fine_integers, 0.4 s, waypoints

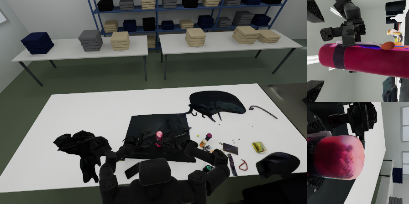R 492 -61 152, 50 80 -34, 85 -53 0, 70. L 470 -14 198, 4 -98 21, 100 3 -6, 107. Camera -72 -8 1350, 65 -2 -76, -6 -100 -2
49152,-6068,15234,-19180,-10680,-13535,7026,47015,-1393,19813,10031,11063,-13146,10705

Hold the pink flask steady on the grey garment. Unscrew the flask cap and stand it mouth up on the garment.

49147,-6082,15070,-19150,-10649,-13513,10800,47662,-1799,19758,10317,10483,-13011,10762
